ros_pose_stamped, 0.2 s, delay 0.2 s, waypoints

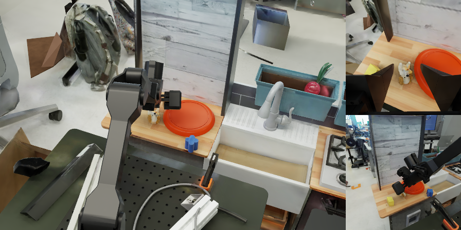R 589 174 77, 62 25 -75, 38 -93 1, 60. Camera -311 -283 982, 66 29 -69, 40 -92 1
pose: {position: {x: 0.5890, y: 0.1741, z: 0.0767}, orientation: {x: -0.917, y: -0.182, z: -0.350, w: 0.066}}
gripper: {position: 0.0596}

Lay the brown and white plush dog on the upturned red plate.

pose: {position: {x: 0.5846, y: 0.1744, z: 0.0296}, orientation: {x: -0.916, y: -0.181, z: -0.352, w: 0.068}}
gripper: {position: 0.0597}
